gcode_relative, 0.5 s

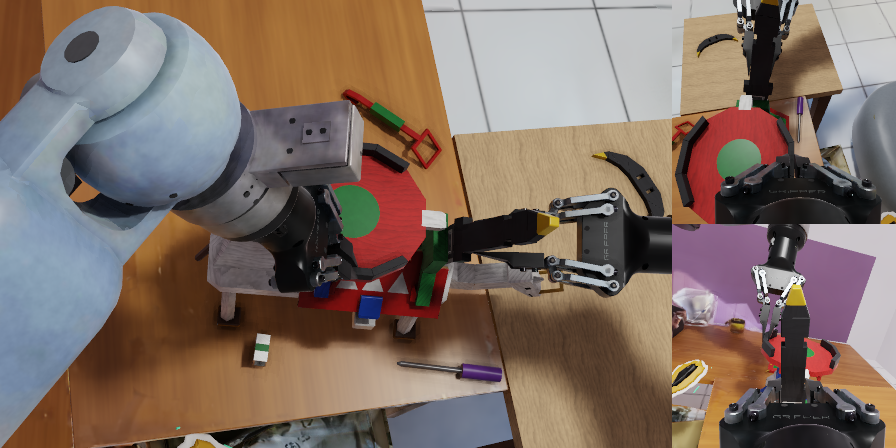R 503 -24 256, 14 96 -24, 98 -9 20, 26. L 475 100 258, -5 -50 -86, -99 11 0, 7. Camera 294 213 872, 34 -16 -93, -6 -99 14

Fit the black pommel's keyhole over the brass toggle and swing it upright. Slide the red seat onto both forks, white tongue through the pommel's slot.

T1 G91 G1 X10.0 Y-1.8 Z1.4 A0.6 B8.0 C0.2 S0.0
T2 G91 G1 X0.0 Y0.0 Z0.0 A0.0 B0.0 C0.0 S0.0
